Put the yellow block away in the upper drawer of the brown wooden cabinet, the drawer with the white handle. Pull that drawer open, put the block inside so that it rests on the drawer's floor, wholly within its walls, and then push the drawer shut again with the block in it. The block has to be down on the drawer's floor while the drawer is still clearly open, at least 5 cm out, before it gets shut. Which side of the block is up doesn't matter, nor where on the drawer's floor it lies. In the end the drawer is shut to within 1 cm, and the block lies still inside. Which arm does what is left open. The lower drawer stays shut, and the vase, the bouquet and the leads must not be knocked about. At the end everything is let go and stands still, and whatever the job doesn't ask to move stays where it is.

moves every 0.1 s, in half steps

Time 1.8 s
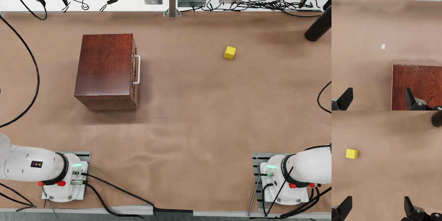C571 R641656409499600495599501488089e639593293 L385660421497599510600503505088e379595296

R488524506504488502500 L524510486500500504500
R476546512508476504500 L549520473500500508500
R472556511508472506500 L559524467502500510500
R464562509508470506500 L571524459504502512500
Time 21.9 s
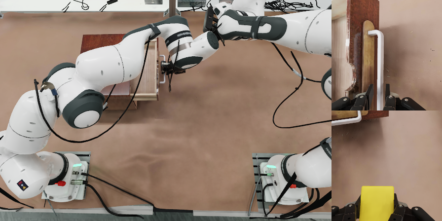C571 R548715411463593506516500599051e621605310 L497723378451586516587549502025e433633308

L522432494502502480500
L516410490500500476500
L508406488498500478500
L488410488496500476540
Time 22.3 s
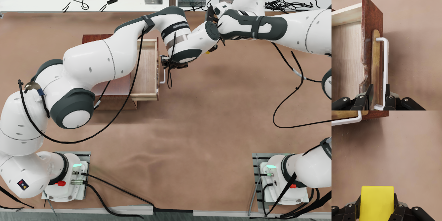C571 R548715411463593506516500599051e622605310 L500711379459589518591541503025e429625306

L472416487494500476540
L460422487493502474540
L466444487492502480540
R482492490500496500490 L448458489492502482536
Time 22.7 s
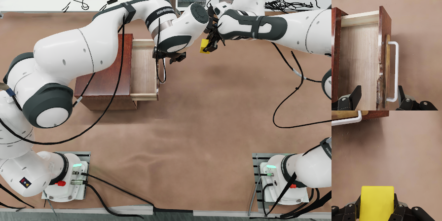C571 R548715410464593506516500599051e621605310 L495699379468593516595532504071e419614303

R462480481500494500490 L436472487490502484523
R443470473500492502490 L424478486488504484511
R444472477500492502490 L438484487490504486500
R434466477500492502490 L432484487490504486500
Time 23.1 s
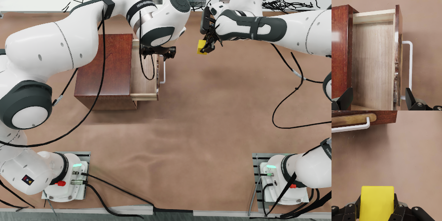C571 R543712407463593505513500599051e621604309 L484695379472595512596527504088e410606300

R426462476500492500490 L430486487492502486500
R417458474500492500490 L422488486490502484500
R428466481500492502490 L438490487492504486500
R424466478500492502490 L432486489494504486500
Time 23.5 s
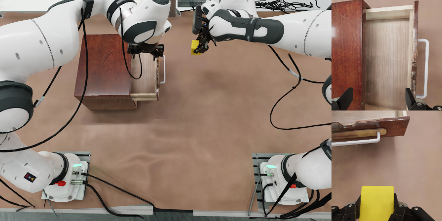C571 R534706402463593503508500600051e619603307 L472694379477597508597523504088e403600295

R422468476500492502490 L428484491494504486500
R415464474500490502490 L422484490492502484500
R426470480500492502490 L438486493494502486500
R420474478500492502490 L434486495494502486500
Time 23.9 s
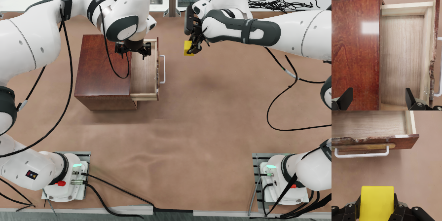C571 R525701398463593501504500600051e617603306 L461692378481598504598519504088e396596290

R416478478500492502490 L432486497494502486500
R407480474500492502490 L424486496494504484500
R418486482498494502490 L440486499496504486500
R412492482 L436486499500504486500
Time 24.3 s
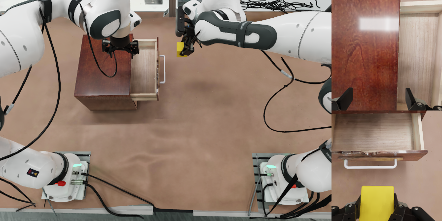C571 R516697392464593500501500600051e614603304 L449691378485599500599515504088e391593285

R406498484 L434488499502504486500
R396502482498496504490 L426488498502504484500
R408506486 L442490497502504486500
R404508484 L436490499502502486500
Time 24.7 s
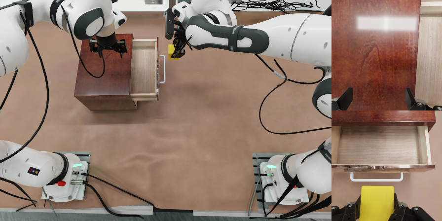C571 R506696388464593500499500600051e610605305 L437691378489599499599511504088e387591279

R402510484 L434490501502504486500
R392510480 L426492502502504486500
R406510484 L442492505504504488500
R402514482 L438490505504504488500
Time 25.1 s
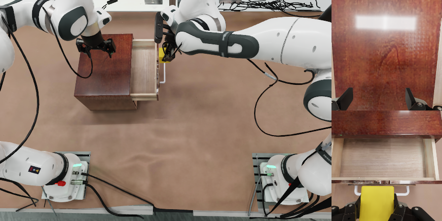C571 R495696383464593500499500600051e606608306 L425691379493600499600507504088e384589275

R400516482 L436490505504504488500
R398516480498498502490 L432490505504504486500
R408516484 L444490505504504488500
R412514486 L468488505504504490500
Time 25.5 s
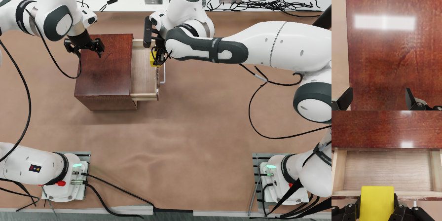C571 R485696379464593499498500600051e601611306 L414691379496600498600504504088e381589271

R422514490 L494488504504504492500
R428514495 L512488504504504494500
R434514495 L518490506504504494500
R440514497 L518490506504504494500
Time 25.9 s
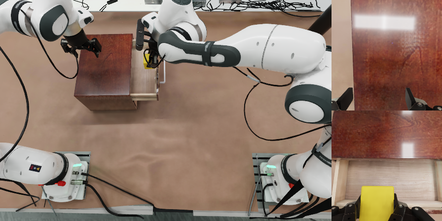C571 R479697376464593499498500600051e598614307 L412691379497600499600503504088e381588270

R448514499 L518490506504504494500
R452512499500498504490 L514492506504504496500
R454512499 L510492504
R456512499 L504496502
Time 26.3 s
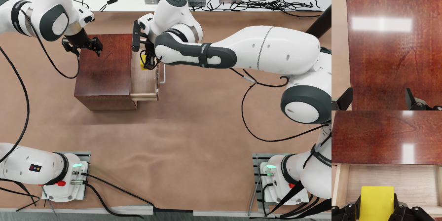C571 R475697375463593499497500600051e596616307 L414690379499600500600501502088e381588270

R454512499 L502498500
R460514501
R464514503
R470514503
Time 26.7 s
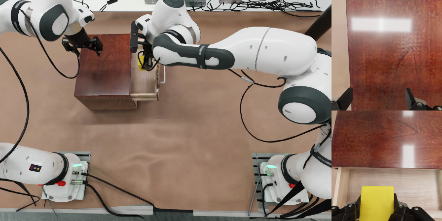C571 R473697375463593499497500600051e595617308 L414690379499600501600501502088e381588270

R472512505
R474512505
R474512505
R476510506
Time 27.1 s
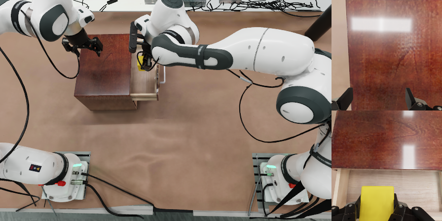C571 R472698375463593498497501600051e594618308 L414690379499600501600501502088e381588270

R480506506
R488500506
R496496504
R502494502
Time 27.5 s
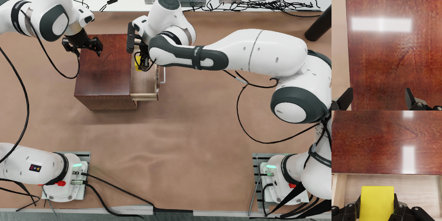C571 R469699375462593498497501600051e592621309 L414690379499600501600501502088e381588270

R506494500
R506496498
R506498496
R506498496
R506498496
R506498496
R506498496
R506498496
R500528494
R494558494
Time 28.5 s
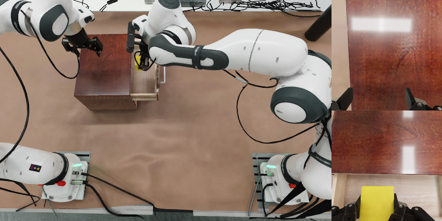C571 R470700375462593498497501600051e592621309 L414690379499600501600501502088e381588270

R492564494
R488582500
R484590504
R482580506
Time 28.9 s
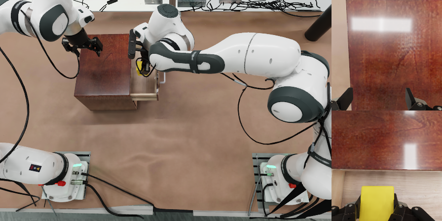C571 R470709374464593497497502600051e591623310 L414690379499600501600501502088e381588270

R484576506
R486566506
R488556508
R488540508
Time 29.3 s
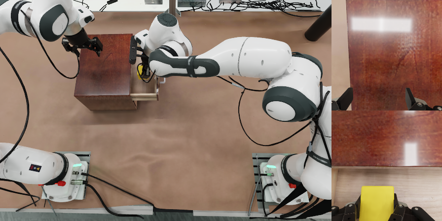C571 R469718374464593497498502600051e589626311 L414690379499600501600501502088e381588270

R490536508
R488532506
R488532506
R490534506
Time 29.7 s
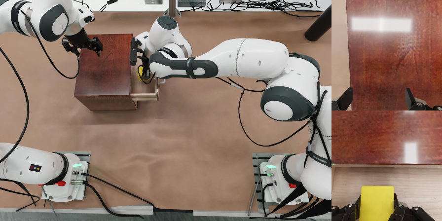C571 R469721374464593497498502600051e589628312 L414690379499600501600501502088e381588270

R490534506
R490536506
R490534506
R490528506
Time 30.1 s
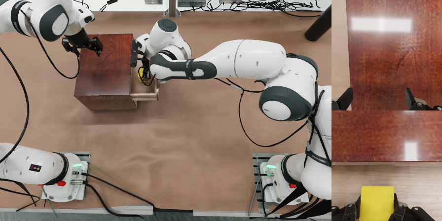C571 R469724374464593497498502600051e588629312 L414690379499600501600501502088e381588270

R490522506
R490516506504498502490
R490512506504498502490
R490512504
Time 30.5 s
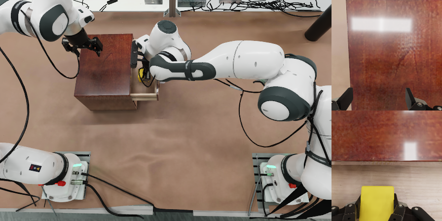C571 R469726374464593498498501600051e588629313 L414690379499600501600501502088e381588270

R492508504
R494504504502498502538
R498502504500500502538
R500502502500500500538
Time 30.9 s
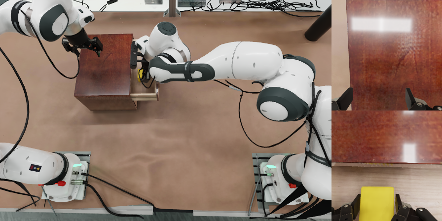C571 R468726375463593499497500600067e587630313 L414690379499600501600501502088e381588270

R500502502500500500528
R500500502500500500516
hold
hold
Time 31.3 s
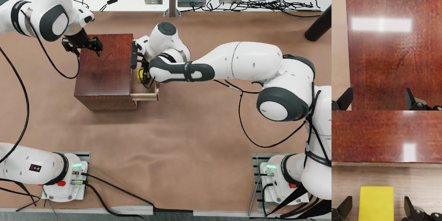C571 R468726375463593499497500600089e588630313 L414690379499600501600501502088e381588270

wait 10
R512466498
R524432500
R550398501
R576374500
R602396496
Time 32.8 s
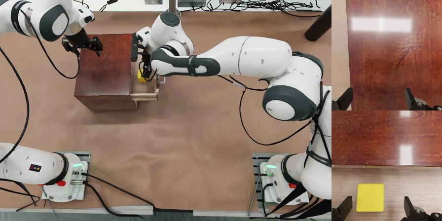C571 R471714380461592502498497600089e591625312 L414690379499600501600501502088e381588270

R620430490494498498500
R628466485492498498500
R626500479490498498500
R622516479492500500500
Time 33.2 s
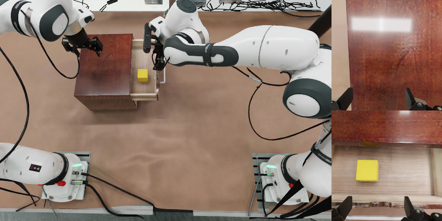C571 R486709384463593501497498600089e600616311 L414690379499600501600501502088e381588270

R614522478492500502500
R599540474494502502500
R587554470494502502500
R575566468
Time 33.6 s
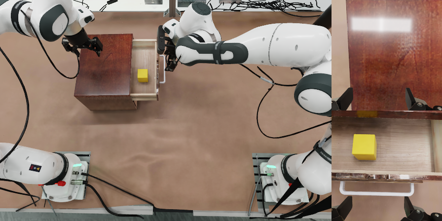C571 R499716386464593500497498600089e605612311 L414690379499600501600501502088e381588270

R563576465
R557580467
R547576469496502504500
R513562472496502504500
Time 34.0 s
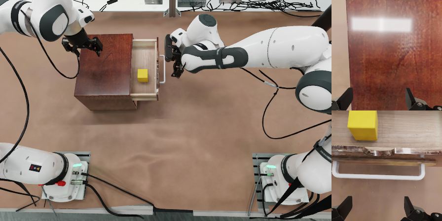C571 R506728384465594500496498600089e606613313 L414690379499600501600501502088e381588270

R479550476496502506500
R446528477494502506500
R428514481496502504500
R408500486
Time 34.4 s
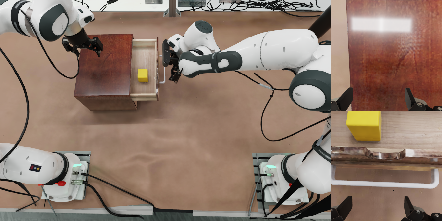C571 R501733382463593499496499600089e604617315 L414690379499600501600501502088e381588270

R398496490
R416500494
R412500496
R406498496
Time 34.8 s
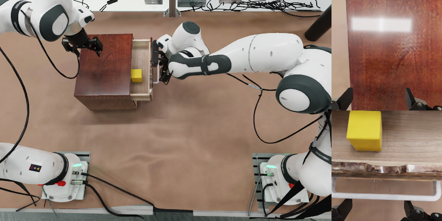C571 R489732381462593499496499600089e597622315 L414690379499600501600501502088e381588270

R404496496
R420496496
R426496496
R436496497
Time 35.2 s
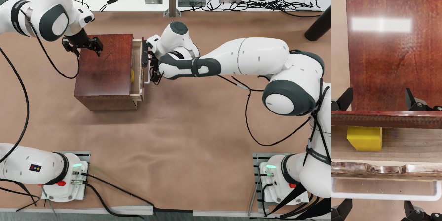C571 R478732381462593499496499600089e592629316 L414690379499600501600501502088e381588270

R442496499
R448496499
R454496499
R462496499
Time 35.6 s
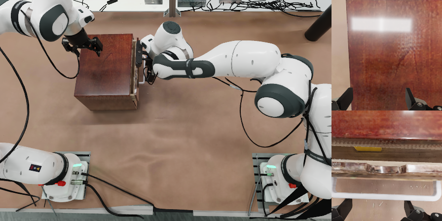C571 R472732381462593499496500600089e588634316 L414690379499600501600501502088e381588270

R466496499
R470494497
R470494497
R472494497
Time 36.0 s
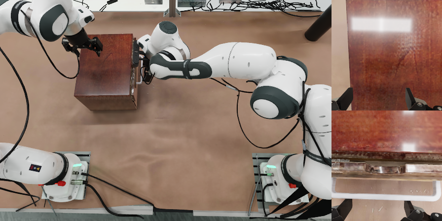C571 R468732381463593498496500600089e586637316 L414690379499600501600501502088e381588270

R476494498
R482494498
R488494498
R490494498
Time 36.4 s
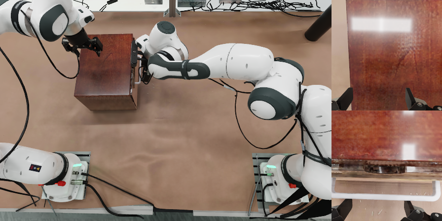C571 R467732381462593499496500600089e585638316 L414690379499600501600501502088e381588270

R492494496
R492494496
R494494496
R494494496
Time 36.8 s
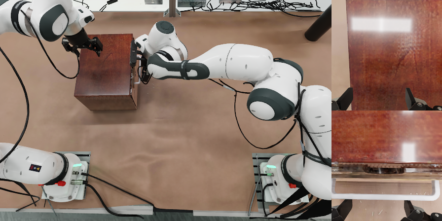C571 R466732381463593499497500600089e584639315 L414690379499600501600501502088e381588270

R496496496
hold
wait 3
R528488501
R554476501
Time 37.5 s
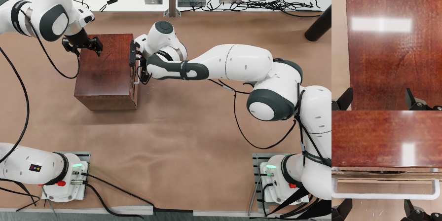C571 R466731381463593499497500600089e585638315 L414690379499600501600501502088e381588270

R570440501
R584408498
R586382490
R584370478
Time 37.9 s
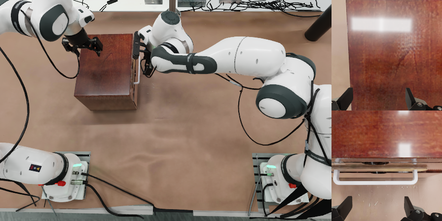C571 R472719385463593502500498600089e589630314 L414690379499600501600501502088e381588270

R569408467494494500500
R553450463494494500500
R539488465492494500500
R529510467492496502500
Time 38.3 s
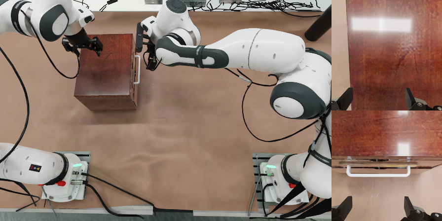C571 R477709384464593502499497600089e594622312 L414690379499600501600501502088e381588270

R525514471492496502500
R523508474492496502500
R520504478494496502500
R518506480
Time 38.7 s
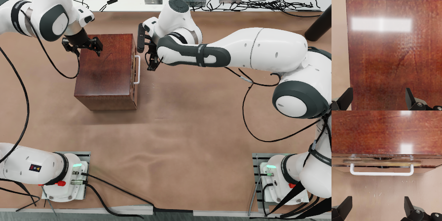C571 R478708383462593499497500600089e595621312 L414690379499600501600501502088e381588270

R516512482
R510516484
R504516490
R498512496
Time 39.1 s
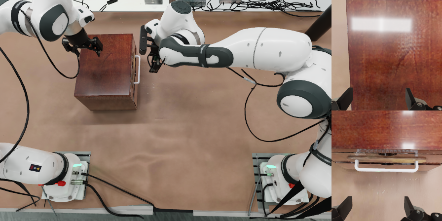C571 R480710380463593498497501600089e596619311 L414690379499600501600501502088e381588270

R496504502
R496500504
R496498506
R496498506
R496498506
R496498506
R496498504
R496498504
R496500504
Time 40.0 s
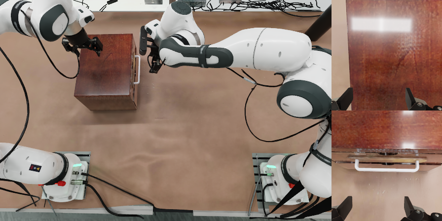C571 R480710380463593498497501600089e596619311 L414690379499600501600501502088e381588270

R496500504
R496502502
R498504502
R498506500
R498506500
R498506500
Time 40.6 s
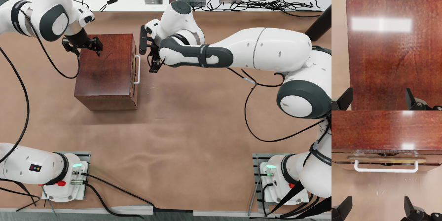C571 R480710381463593498497501600089e596619311 L414690379499600501600501502088e381588270

R498504500
hold
hold
hold
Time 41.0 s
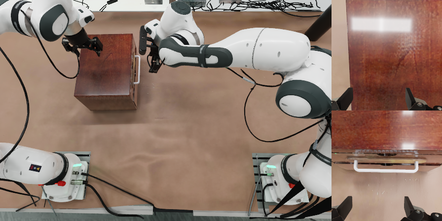C571 R479710381462593498497501600089e596620312 L414690379499600501600501502088e381588270

hold
hold
hold
hold
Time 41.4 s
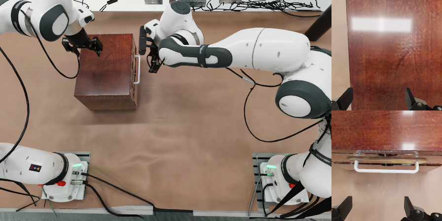C571 R479710381463593498497501600089e596620312 L414690379499600501600501502088e381588270

hold
hold
hold
hold
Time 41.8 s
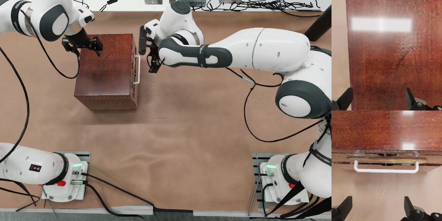C571 R479710381463593498497501600089e596620312 L414690379499600501600501502088e381588270

done
